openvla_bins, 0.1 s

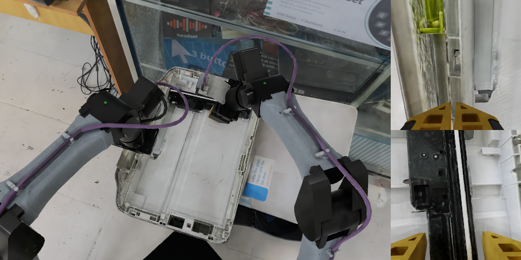R 56 -71 838, -46 5 88, 33 -92 23, 44. L -137 31 779, 3 24 97, 95 30 -10, 0. Camera 866, 1 -40 -92

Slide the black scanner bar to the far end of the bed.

129 126 129 128 128 128 119 128 128 128 128 128 128 0
